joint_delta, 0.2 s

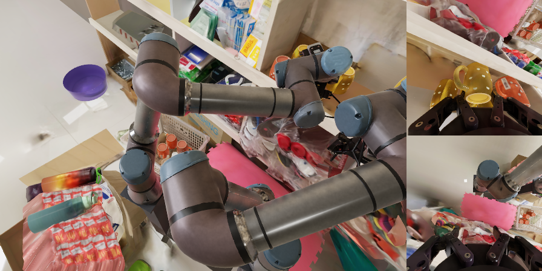R joints 45 -125 105 -70 -90 -45, 253 -344 1077, 0 0 -100, -1 100 0, 88. L joints 30 -73 78 -111 -53 -64, 587 -156 1057, 64 11 -76, -17 98 0, 61. Camera -248 -144 1723, 49 28 -82, 49 -87 0

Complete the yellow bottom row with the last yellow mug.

L500500500500500500459
